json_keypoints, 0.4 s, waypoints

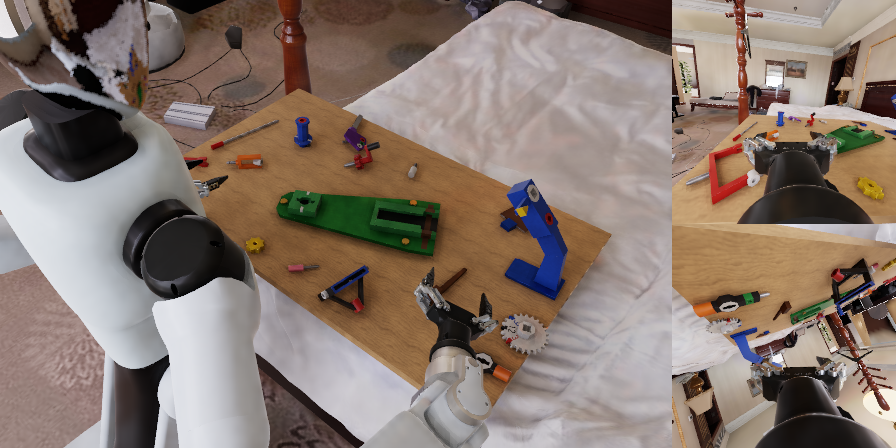R 403 -340 256, 85 51 -17, -42 83 37, 101. L 340 286 198, 99 -3 -13, -2 -100 9, 101. Camera -198 -616 1003, 52 49 -70, 69 -72 0
{"right": {"points": [301.5, -401.0, 275.7, 428.6, -390.3, 233.3, 377.7, -290.3, 278.5]}, "left": {"points": [220.7, 290.0, 213.4, 338.4, 225.8, 203.7, 340.9, 346.3, 192.3]}}

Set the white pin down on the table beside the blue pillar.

{"right": {"points": [325.5, -413.7, 304.7, 451.1, -394.5, 261.0, 378.7, -297.6, 262.9]}}
